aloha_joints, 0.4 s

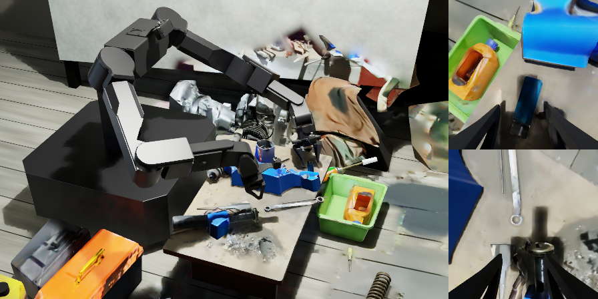R joints -57 41 75 -88 -70 -17 63, 505 -189 101, 26 18 -95, 49 -87 -3, 48. L joints 56 -19 -62 41 37 -37 -35, 616 138 34, 37 -38 -85, -85 -52 -14, 52. Camera 879 -1521 1215, -29 77 -56, 94 35 0
[0.986, -0.337, -1.085, 0.717, 0.640, -0.641, -0.609, 0.52, -0.994, 0.710, 1.307, -1.541, -1.220, -0.288, 1.095, 0.48]

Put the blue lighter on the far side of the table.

[0.991, -0.315, -1.098, 0.663, 0.624, -0.649, -0.586, 0.54, -0.798, 1.040, 1.167, -1.831, -1.300, -0.229, 0.948, 0.65]
